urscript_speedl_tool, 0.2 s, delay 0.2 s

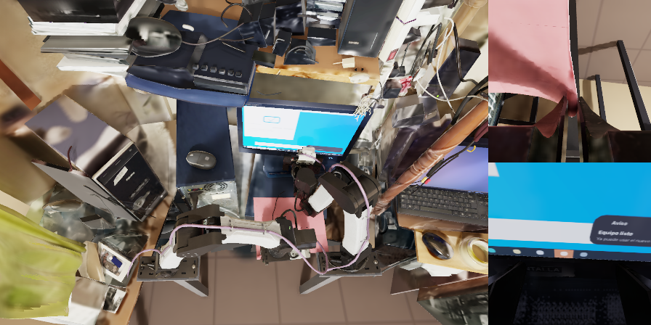R 212 916 572, 12 5 99, 99 -5 -11, 86. L 57 973 199, -2 100 -1, 9 -1 -100, 9. Camera 1002, -1 86 51, 100 1 0

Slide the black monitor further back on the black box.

speedl(in_tool([0.097, -0.029, 0.088, -0.09, 0.28, 0.28]), a=5) # right
rq_move(1) # right
speedl(in_tool([0.000, 0.000, 0.000, 0.00, 0.00, 0.00]), a=5) # left
rq_move(255) # left
